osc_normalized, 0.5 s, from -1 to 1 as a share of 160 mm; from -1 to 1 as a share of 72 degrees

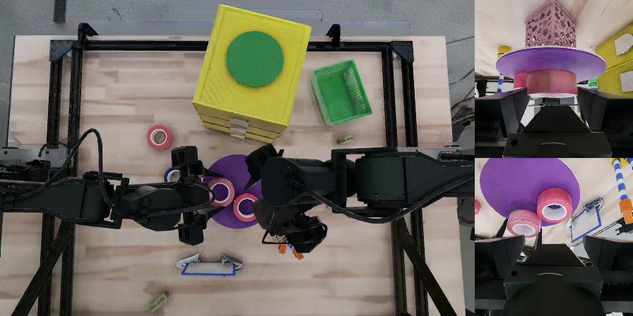R -50 -48 195, -29 52 -80, -87 -49 -1, 78. L -27 34 141, 6 -79 -61, 100 8 0, 61. Camera 1 3 699, 8 -2 -100, 0 -100 2

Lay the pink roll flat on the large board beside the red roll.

[0.000, 0.000, 0.000, 0.000, 0.000, 0.000, -1.00, 0.012, -0.001, -0.080, -0.007, 0.011, 0.004, -0.22]
